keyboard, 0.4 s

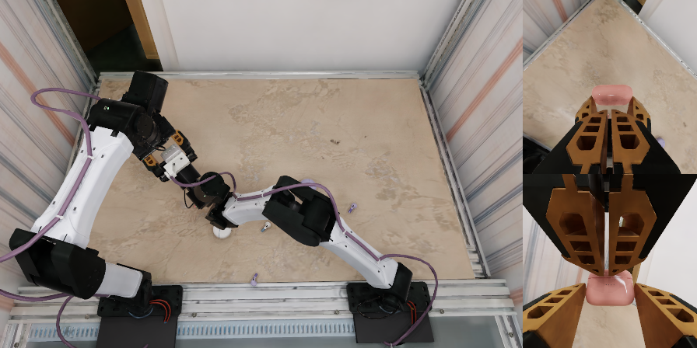R -247 730 507, -63 -39 67, 77 -22 60, 60. L -247 695 488, -15 87 47, 76 -20 62, 0. Camera 950, 0 87 50, 100 -1 0

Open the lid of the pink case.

R> x42 L> a9 f7 w12 l1
